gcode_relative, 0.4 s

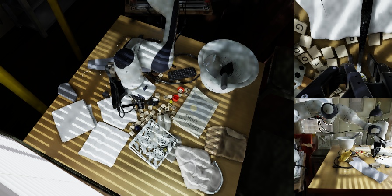R 758 -187 18, 1 14 -99, -99 -16 -3, 29. Camera 1143 -170 834, -45 1 -89, 1 100 0

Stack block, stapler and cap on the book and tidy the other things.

G91 G1 X-0.6 Y0.0 Z-0.2 A0.2 B0.5 C-0.1 S0.0
